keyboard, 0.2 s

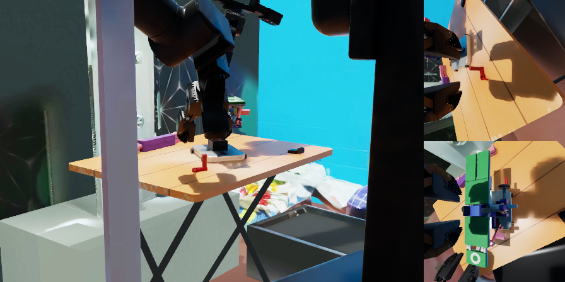R 5 104 1351, -27 96 -7, 29 1 -96, 34. L -19 228 1181, -7 73 68, -99 5 -16, 44. Camera 311, 0 20 98, 100 0 0

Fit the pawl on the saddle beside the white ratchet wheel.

L> d5 f3 s1 i1 e1 j2
